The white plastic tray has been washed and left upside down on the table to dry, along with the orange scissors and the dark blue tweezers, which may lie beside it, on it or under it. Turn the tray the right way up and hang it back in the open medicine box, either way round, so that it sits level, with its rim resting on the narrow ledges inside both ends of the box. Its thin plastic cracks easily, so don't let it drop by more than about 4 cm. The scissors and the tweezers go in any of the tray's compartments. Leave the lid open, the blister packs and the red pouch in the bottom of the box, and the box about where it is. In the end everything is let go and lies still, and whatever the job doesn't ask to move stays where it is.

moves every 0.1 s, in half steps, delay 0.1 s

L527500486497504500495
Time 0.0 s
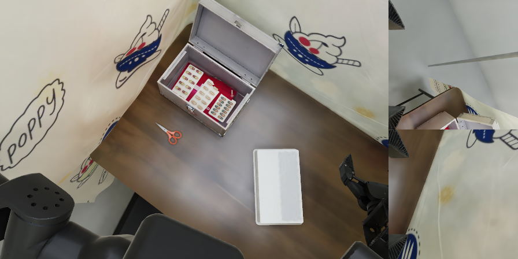C578 R615720280520557580597500476108e558711172 L422684386546582535554505416108e377649288

L553498472497506500495
L570498464497510500500
L547496476499506498500
L547498476497506500493
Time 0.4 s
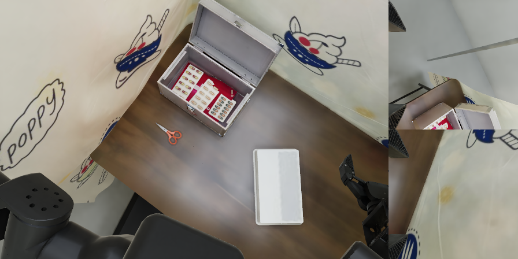C578 R615720280520557580597500476108e558711172 L431684381548582531551503414104e378650289

L558498471497508500494
L573498465497510500495
L547496476499506498500
L547496476499508498494
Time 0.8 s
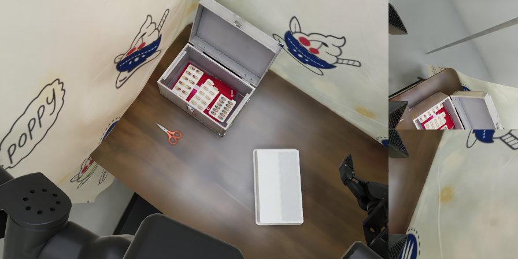C578 R615720280520557580597500476108e558711172 L441684375549583527547501412098e381652291

L556498472497508500494
Re509494491 L572500463496510501495
Re510494490 L549500475497506500500
R492508486495502496491 L547498476499508498493
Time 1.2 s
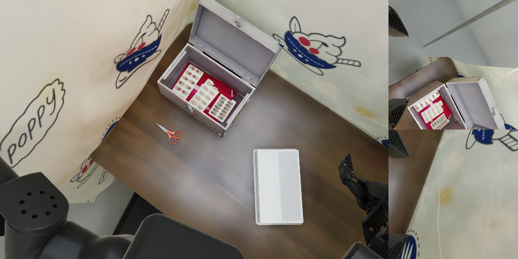C578 R614719281520557580597500476108e558711171 L452684370550583523543499410093e384654294

R479514478493506493491 L555502470497508500494
R467518474490506493493 L569504463497512500495
R471516484493502497500 L549502475497508500500e515496514
R474514484495502496491 L547502476498508501493e515494514
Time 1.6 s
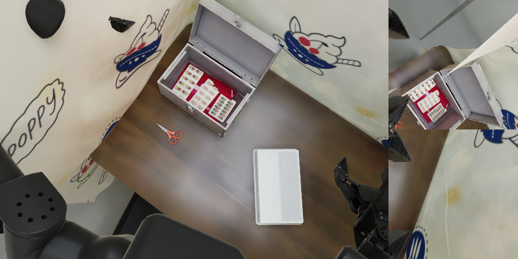C578 R611721277525560576596495473100e556711168 L462684364552583518537497407088e388656297

R474516477493504493491 L552500473498508501493
R463520475490504493493 L568504461497512500494
R474516484494502495500 L546504475499508498500
R472514485495500496491 L541502478500508500493
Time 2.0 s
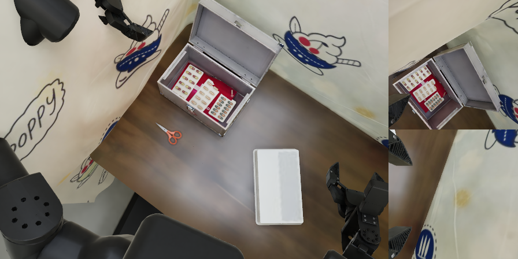C578 R606724273530562572595489470091e552711165 L473685358553584514532495405081e392654300

R474516477493504493492 L555508470498510501493
R466520473491504491493 L565510463497512502494
R473516483495500496500e487494472 L541504478498508501500
R473516483495500496490e489492471 L541506478500510500493
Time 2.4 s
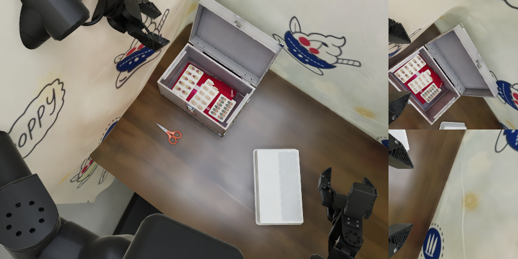C578 R602727269535564569593483469084e548711161 L483687352553584509526494404075e396652303

R478514476493504490491 L553514472500512500493
R464518474493502490492 L567520460498514501494
R471514484495500496500 L543512474498510501500
R473516483495500496491 L540510477498510501492
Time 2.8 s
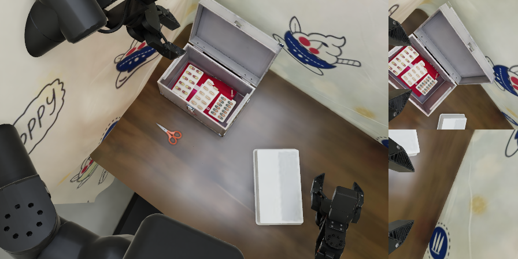C578 R597729265540564566592476468075e544709155 L493690346553585504518493402069e401652306

R474516477494502492491 L551516471498512501492
R464522474494500492493 L564524459497516502494e536494516
R473516483497500495500 L540516474498510501500e519484509
R473516480495500493490 L536516479500510500492
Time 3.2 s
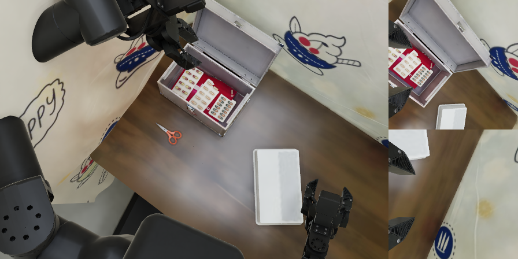C578 R593732261544564563590470467067e541707149 L503693340553585498510492401062e407653309

R474516477496500491491 L547522473498512501492
R463522472494500492493 L560530460497518502493
R475518479495500496500 L540520474498512501500e523486508
R473516483495498496491e499480471 L536522474501512502491e519482509
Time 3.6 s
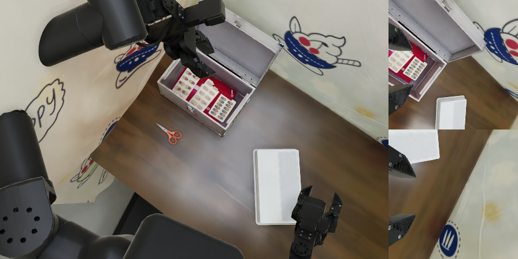C578 R588735256549563561587464467059e537704143 L512697334552585492501491400055e413652311

R474514477496500491491e499474464 L541528475501514502492
R466520473496500491493 L555538463500518503494
R473518480497498495500 L536526474500512503500
R475520479497498495490 L535526473500514503491
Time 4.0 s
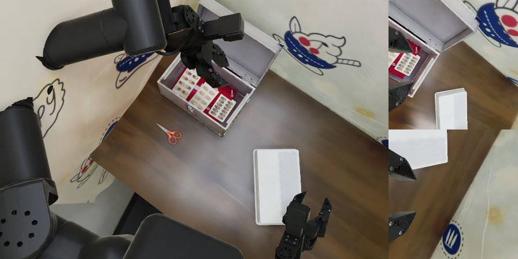C578 R584737252553561559585458468051e536699137 L520703329550586488491491401047e419651312

R477518475496500491490 L542534473501516502492e531492505
R465526468494498492493 L551546458500520503493e539496506
R473518480497498495500 L531530478501512502500
R475520479497498495491 L530532476501514502491
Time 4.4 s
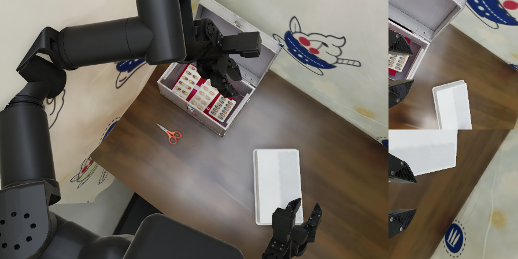C578 R579739248556559558582453469042e534694131 L528710323547586483481491402040e425651313

R475516476496500491491 L536542472501518502491
R468524469496498491493 L544552459500522503493
R473518480 L529536475500514503500
R475520476497498495490 L524538475500514503491
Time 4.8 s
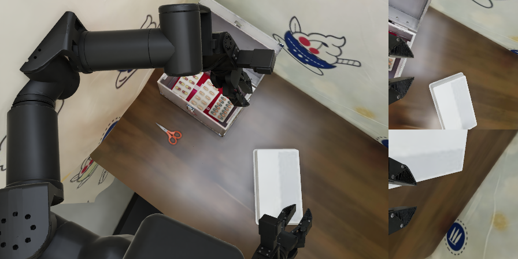C578 R575742244559556558579447469034e533690127 L536717317544587478469492405032e432653314

R475516476497500490491 L532548472501520502492
R466524470496498491493 L538558463501524502493
R475520479 L521542475501514502500
R477518477499498496491 L520542476501514502491
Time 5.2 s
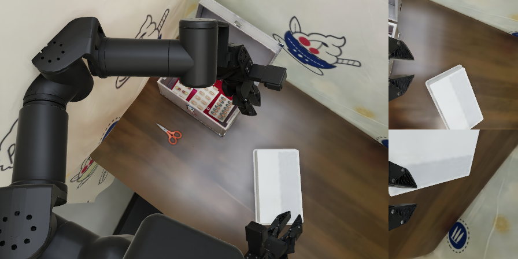C578 R571745239562553558576442470026e532686124 L542725312540588473457492410024e439655313

R477516475500498490491 L529552475503520500491
R468526469497496492493 L532566462501524502493
R478518479497496495500 L518546477500514503500
R479516478498498494491 L515546480501514502493
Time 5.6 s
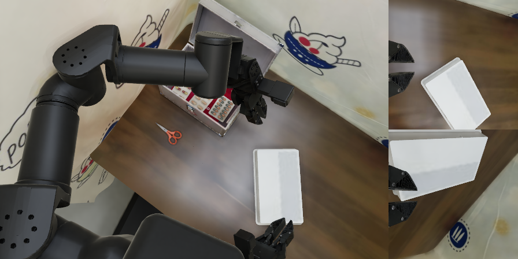C578 R567748235564549558573438472018e531683122 L547735307537588470446494416016e445658312

R475516476501498492492 L521554478503520500493
R469522470500496493494 L520566466501524502495
R478516476498496494500 L514550478501516502500
R482514481499498496490 L511540485501512502491
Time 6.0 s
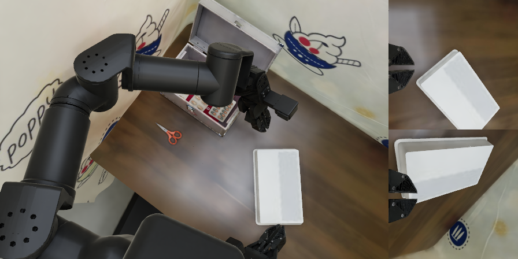C578 R562750231566545560570434472010e531681120 L551744303532589467435495424009e452662309

R484512484501498494490 L511536485503512500491
R484512484499498496495 L510536483500512500500
R486510488 L507530485500510500500
R489508488 L506524491501506502500
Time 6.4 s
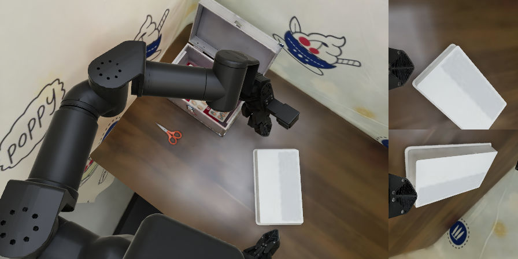C578 R560752228567543560568432473000e531680120 L554751300530589465429496429000e456665307

R491506491500498497500 L505520489501506502500
R493506493 L504516492e507518490
R493506493 L503516493500504500500e504518492
R494502495 L506514491499504498500
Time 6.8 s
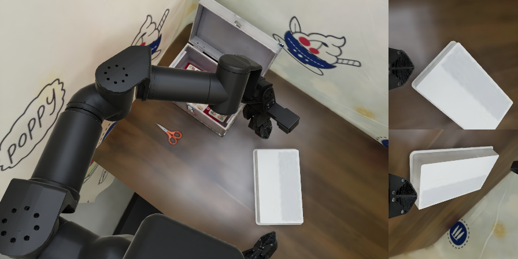C578 R558753226567542561567431473000e531679120 L554755299528590465427496432000e458667306

R493504493500500497500 L507512493500506500500
R494504495 L503512493
R495504496 L501506494
L499504498
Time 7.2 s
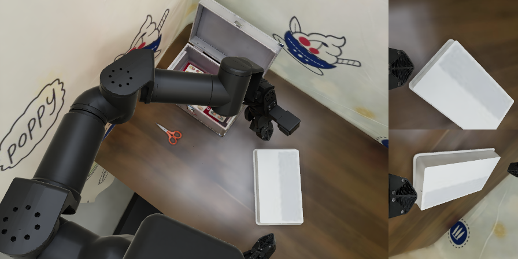C578 R557754225568541561566430473000e531680120 L555756298527589464425496434000e460669305

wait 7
R502522506 L503522498
R501540509 L506540498500502500500
R503544510 L503546498
R501526509 L500528500
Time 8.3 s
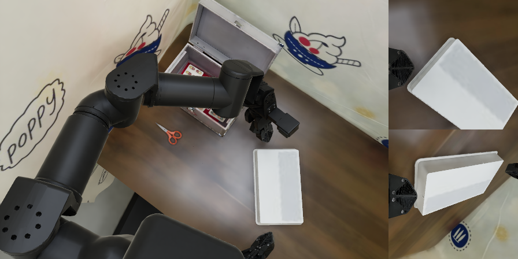C578 R557759226568541561566430473000e530682121 L556761298527589464424496435000e462671303

R502518513 L501520494500500500500
R502516516500502500500 L503516490
R502516516 L503518488
R502514513 L501514492
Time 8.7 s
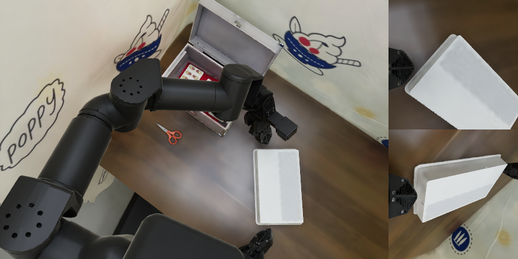C578 R557763228568541561566430472000e529686124 L556766296527589464424496435000e463673301

R502510506 L502508496
R501504509 L501502494
R499502513 L502500489
R502500516 L500500486e492512499
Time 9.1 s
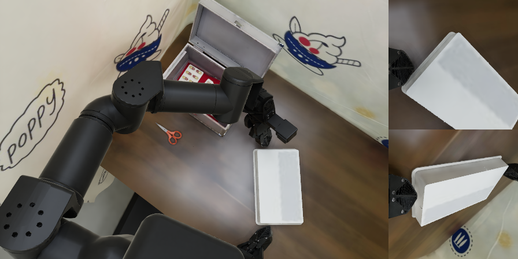C578 R557765230568541560566430472000e528688125 L557767295527589464424496435000e463674301

R502500516 L498500487e490512497
R502498513 L499498488
R501498512 L501498487
R500496510 L502498486
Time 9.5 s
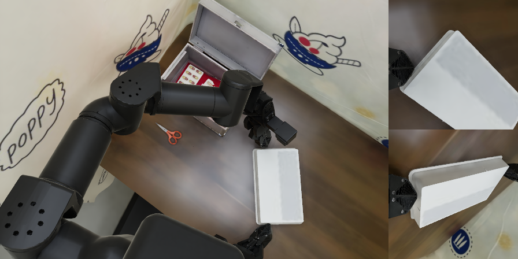C578 R558765231569541560566430473000e528688126 L556767295527590465425497434000e462675301

R499496508 L502498486
R499496508 L502498486
R499496508 L502498486
R500496507 L504498485
R500496507 L504498485
R500496507 L502498486
R500468510505496514500 L497468482
R498442511506494525500 L493438480
R499426508505490528500 L489424478495498496500
R496432505507488530500 L481430477495496496500
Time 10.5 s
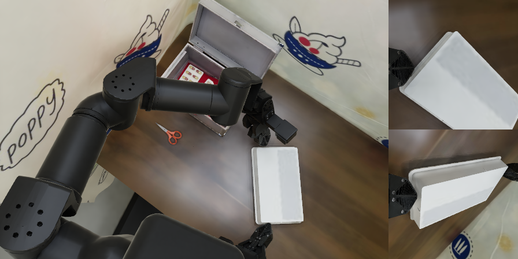C578 R557760232561549562575439474000e531683122 L554761295527590467426497433000e459673303

R495440506507486530500 L470442475494494499500
R492446506505484528500 L467448474496494501500
R487454507505482528500 L459458473496492501500
R486460508505480528500 L453462472494490499500
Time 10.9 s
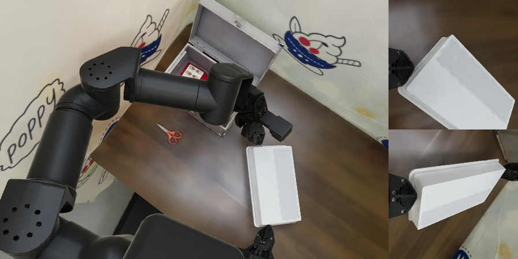C578 R554751231543560568589458482000e541671116 L547751294529590468431496428000e449669308

R486464508505480528500 L445466471493488500500
R483464507503478528500 L439468470493486500500
R481466508503476528500 L435472468491486501500e432514497
R480466510501476526500 L433472469491486501500e432516494
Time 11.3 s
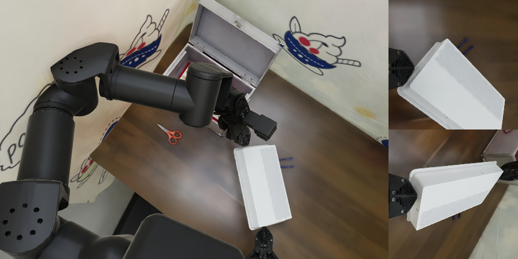C578 R550747231522566572597476493000e549659113 L537746293531590470439495421000e439667310

R489474508500486514500 L460482472493492500500
R487474512502486516500 L460482472494492499500
R472476513500480524500 L445480471493486500500
R485476513502484516500 L455484471493490500500
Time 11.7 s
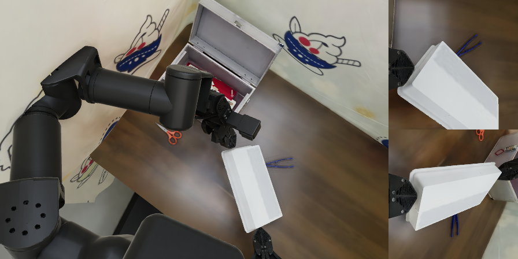C578 R545744231499569572600495507000e555652113 L525742291533590471449492414000e427670309

R483476514502484516500 L457484471493492500500
R470476514499478523500 L443482469493488500500
R480478514499484516500 L456486470493492500500
R482478516499484516500 L456486470493490500500
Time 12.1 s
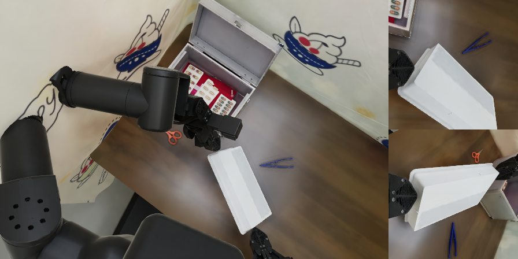C578 R541742231481570569598509518000e559650115 L515740288535590473458489410000e416671306

R469476515497480524500 L443484469491486501500
R483480517500484517500e543504519 L456488470493492500500
R481482518499484516500e551508527 L459488470492492499500e455486488
R469482515495480523500 L447484467490486500500e440478481
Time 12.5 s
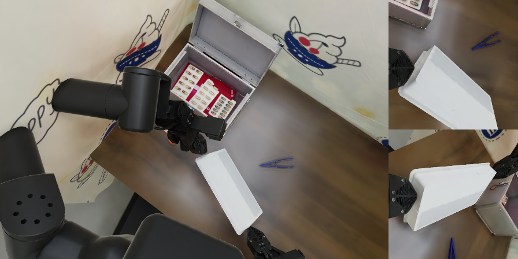C578 R537740232464568564593523527000e566651118 L505739286536589474466486407000e407671302

R464480518493478527500 L438484465488486501500
R470482519491478526500 L443486465487488499500
R470484519491480526500 L448490466487488499500
R473486517490484524500 L457490467487490499500
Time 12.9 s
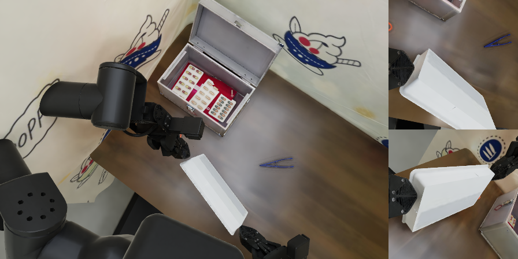C578 R531739233444564552583543536000e577654126 L492737283538588473478480404000e394667298

R481488511494488516500 L476492470490494497500
R483488510495490513500 L483492473490496497500
R479490508493492517500 L483492473489496498500
R479492508493492517500 L486492473489498498500
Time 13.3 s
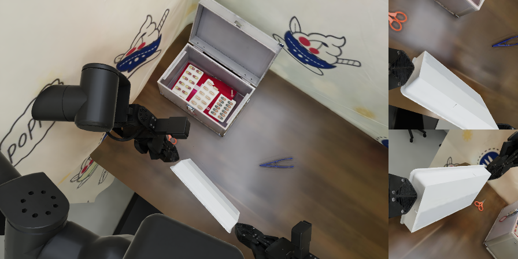C578 R528738234434561544575554538000e586656134 L486737281539588472484477404000e387663294

R486492508497494510500 L495492476493500497500
R486490508495494511500 L497492478492500496500
R485490506493496515500 L495492476490500497500
R486490508493496515500 L494492475490500497500
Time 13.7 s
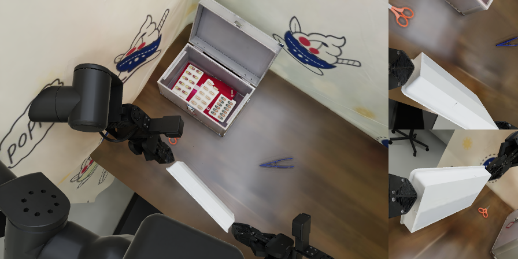C578 R526739234427557537568564536000e593654143 L482737279540587470487473405000e383660292

R487492507495496513500 L497492475490500497500
R487492507491496519500 L497496475486502498500
R485496503485498523500 L499498474482502496500
R491498501490498514500 L506494474487502495500
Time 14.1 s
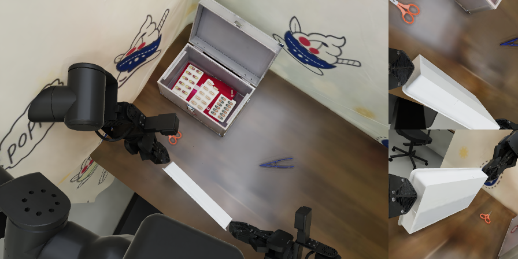C578 R524739235421552533561572533000e600649153 L480737279539586468488470405000e382658290

R491498494496496505500e514476547 L509492474492502496500
R492492499e503492510 L511490477495502496500
R495490506 L510492480495504496500
R495490506 L509492481495504496500
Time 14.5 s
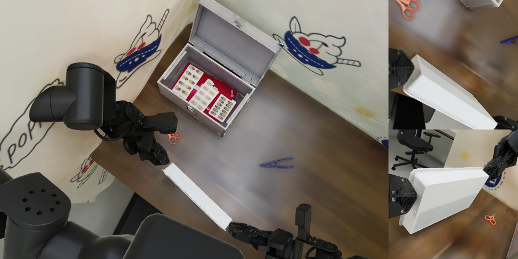C578 R523740234418549529557577530000e606641167 L479738278540584464489466407000e381658290

R495490506 L509492481495502496500
R493490507 L509492481495502496500
R494488509 L509492481
R494488509 L510492483
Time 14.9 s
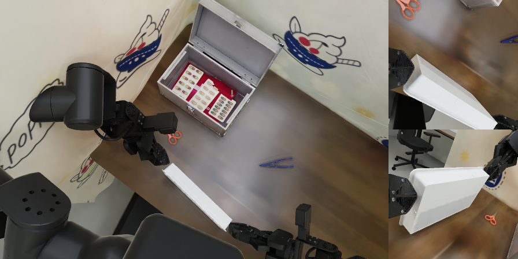C578 R523740234418549529557577530000e606641168 L479738278540584464488466407000e381658290

R501518512504500499500 L511522487497504495500
R505548514507498495500 L514550492498504494500
R500538503 L509538481495504496500
R502514506501496494500 L515514490497504495500
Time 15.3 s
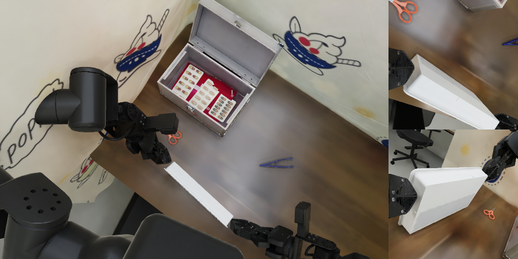C578 R525744236419550531559574532000e607642173 L480743279541584465487467406000e381660290

R512502521506496488500 L524504503500504493500
R524500534510494480500 L534504513502506489500
R529496541513494476500 L537502518503508488500
R530496545514494475500 L540504521503506488500
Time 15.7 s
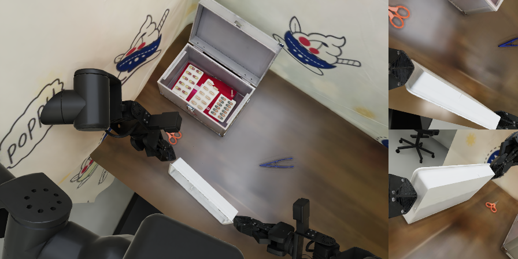C578 R529748239425558530566566536000e607641176 L484746283544583465483470406000e383663290

R529500543514494475500 L539508524503506488500
R526504540513492473500 L538514522505508489500
R522508538513494473500 L536518519505508489500
R518514532513494473500e501498519 L531524512505508487500
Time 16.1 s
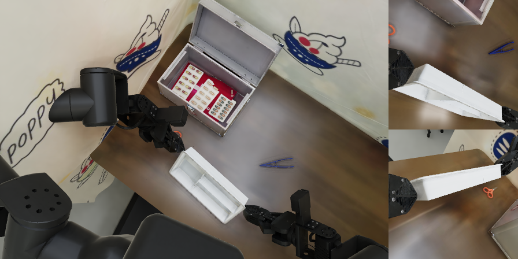C578 R536751247436570533576549543000e608639179 L491749289548581468477476406000e386666291

R510520525513494471500 L525530507505508487500
R504528517512496469500 L517538500506508488500
R498530511511496470500 L517542500506508488500
R496536508512496472500 L516546498505508487500
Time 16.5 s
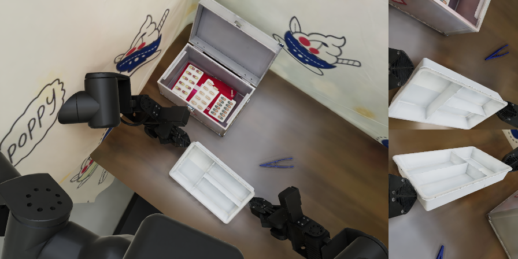C578 R542756252454580539584525548000e608639185 L495756294554579471470485406000e387670291

R494538509512496472500 L513548498506508488500
R488536504510498476500 L510544493505506489500
R487530502508498480500 L508538494504506492500
R483520500505498489500 L507526493501504494500
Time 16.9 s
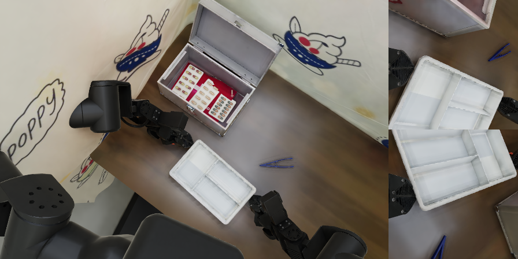C578 R544764253472585545587503549000e607643194 L497765295558576473465493407000e388674289

R486512500503498493500 L506516491499504496500
R503502490 L491504504
R518494477 L474498516
R529480465 L469468515
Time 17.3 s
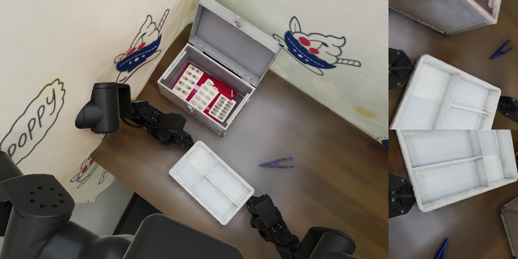C578 R544767252475585547586497550000e607645195 L496767295560575471462494408000e388675289

R533470460e507476407 L473442507
R528464460e499476392 L484424502
R531458458503502500540 L503442480506508505514
R533458460503502500540 L521460458511514512509
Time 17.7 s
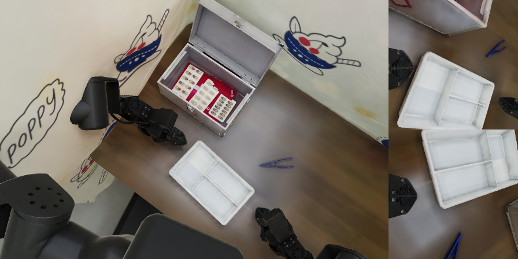C578 R550762243475585546586498551003e607641179 L491758295558576471462493408001e384668288

R523468481503504500534 L526472464506512505508
R520474490502502499515 L520480476504508502500
R525470473 L521498468509512509509
R530464456 L541498444511520512509
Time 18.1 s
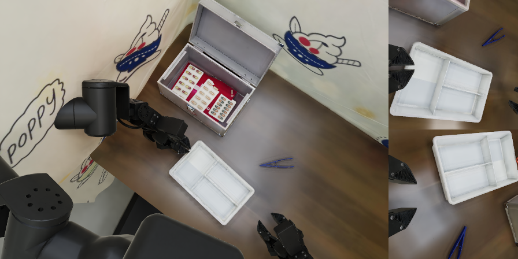C578 R553755237475584548587498549039e605633169 L495754289551581471456495410009e387669290

R533468454 L543498443508520511507e554548518
R532466452 L543498447510520510512e560548516
R531466453 L542502445511518509510
R530470456 L539500445510518507507
